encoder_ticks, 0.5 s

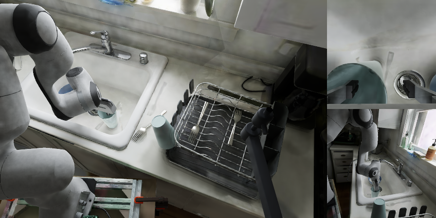R joints 7 40 -10 -141 -25 179 -93, 411 -16 -71, -4 -13 -99, 31 94 -13, 77. Camera -113 -349 848, 51 2 -86, 4 -100 0
2133,2505,1931,439,1768,4080,995,77

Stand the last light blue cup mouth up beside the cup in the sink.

2193,2192,1886,350,1705,3783,1008,78
